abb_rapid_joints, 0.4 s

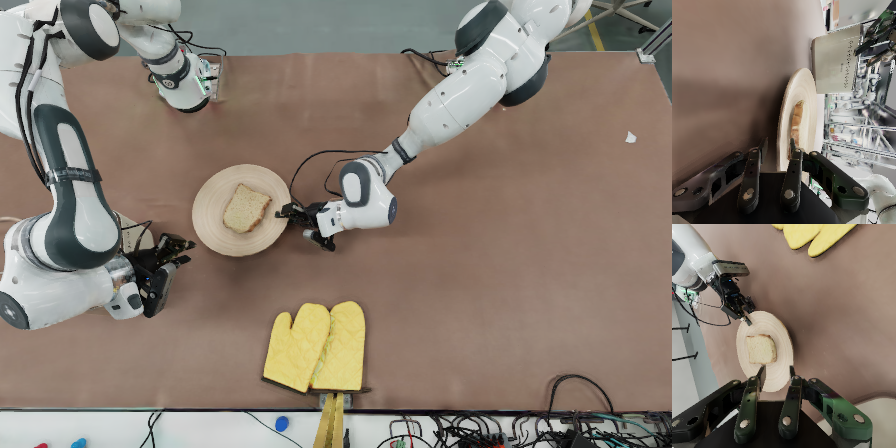R joints -1 49 9 -63 16 85 -52, 625 -359 165, -48 31 -82, 71 -42 -57, 38. L joints -24 65 -32 -78 -69 152 39, 482 -150 34, -14 -87 -47, -7 -47 88, 36. Camera 827 29 938, -33 -2 -94, 0 100 -2
T_ROB_R: MoveAbsJ [-0.7,48.5,9.0,-62.8,15.9,84.7,-52.3], vmax, fine, tool0;
T_ROB_R: g_MoveTo 38.1;
T_ROB_L: MoveAbsJ [-24.5,65.4,-32.1,-77.6,-69.3,152.0,38.7], vmax, fine, tool0;
T_ROB_L: g_MoveTo 36.5;

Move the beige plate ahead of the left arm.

T_ROB_R: MoveAbsJ [-0.4,50.4,8.5,-59.2,15.3,83.0,-50.5], vmax, fine, tool0;
T_ROB_R: g_MoveTo 38.3;
T_ROB_L: MoveAbsJ [-24.6,65.5,-31.9,-77.4,-68.8,151.9,38.0], vmax, fine, tool0;
T_ROB_L: g_MoveTo 36.3;
